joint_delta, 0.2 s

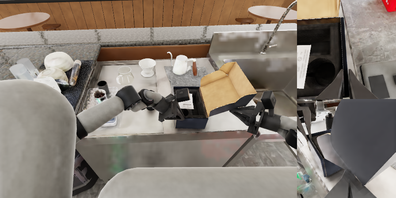R joints -27 90 -69 -105 51 -45 -24, 414 -251 120, 61 75 -25, 78 -62 7, 0. L joints -21 40 -45 -120 5 28 -54, 417 -65 78, -9 -77 -63, -99 13 -1, 7. Torso joints 669. Base. Camera 61 59 550, 70 1 -72, 0 -100 -2

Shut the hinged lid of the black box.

R445524516468541583442500 L497502497500503506492493 B500500500
